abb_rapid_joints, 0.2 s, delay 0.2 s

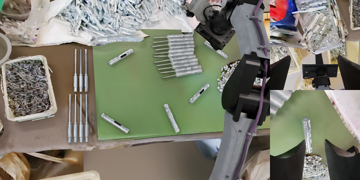R joints -11 143 127 -59 1 -62, 516 -442 36, 25 -6 -97, 75 -62 24, 35. L joints 11 86 111 -88 6 9, 272 355 315, 46 -1 -89, 1 -100 2, 87. Camera -1 1 870, 38 -18 -91, -7 -98 17
T_ROB_R: MoveAbsJ [-10.5,143.3,127.4,-59.0,1.0,-61.8], vmax, fine, tool0;
T_ROB_R: g_MoveTo 34.6;
T_ROB_L: MoveAbsJ [11.5,85.8,110.9,-88.4,5.7,9.4], vmax, fine, tool0;
T_ROB_L: g_MoveTo 87.0;

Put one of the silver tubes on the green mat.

T_ROB_R: MoveAbsJ [-10.3,143.7,124.8,-58.4,1.1,-61.6], vmax, fine, tool0;
